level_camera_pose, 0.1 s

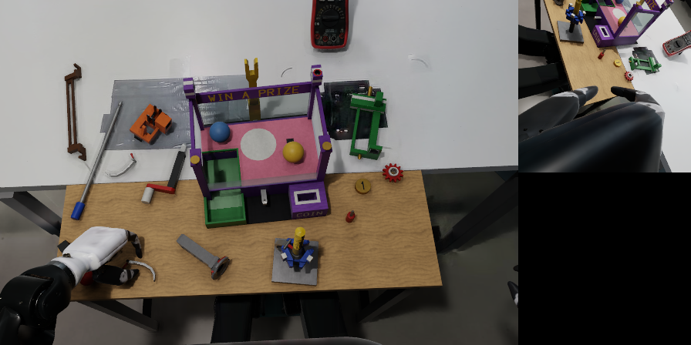R 325 660 131, -63 58 52, 32 -42 85, 16, tips -6 91 167, -6 134 176, -16 97 119, -34 98 119, -51 98 109. L -245 867 198, 38 92 -13, 12 9 99, 21, tips -13 96 169, -15 143 176, 1 103 122, 22 107 121, 38 110 118. Camera 872, -3 92 40, 100 3 0
R581665283437558552532458585016t500500500i500500500m500500500r500500500l500500500 L439717300538592487512509599021t500500500i500500500m500500500r500500500l500500500

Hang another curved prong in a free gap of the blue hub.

R581665283437558552532458585021t500501500 L439717300538592487512509599019t500501500
